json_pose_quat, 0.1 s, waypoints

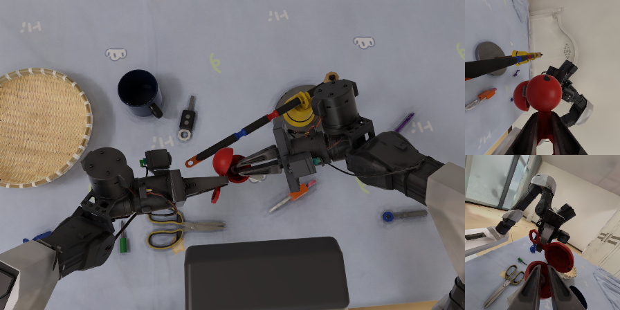R 321 -2 270, -13 96 -25, 84 24 49, 10. L 296 42 284, 11 -99 -12, -5 -13 99, 15. Camera 168 32 1002, 23 -2 -97, -8 -100 0
{"right": {"position": [0.321, -0.002, 0.270], "rotation": [0.338, -0.347, -0.710, -0.511], "gripper": 0.010}, "left": {"position": [0.296, 0.042, 0.284], "rotation": [0.659, 0.750, 0.017, 0.056], "gripper": 0.015}}

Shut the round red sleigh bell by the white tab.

{"right": {"position": [0.309, -0.025, 0.277], "rotation": [0.329, -0.339, -0.714, -0.517], "gripper": 0.000}, "left": {"position": [0.296, 0.043, 0.284], "rotation": [0.660, 0.748, 0.016, 0.061], "gripper": 0.000}}
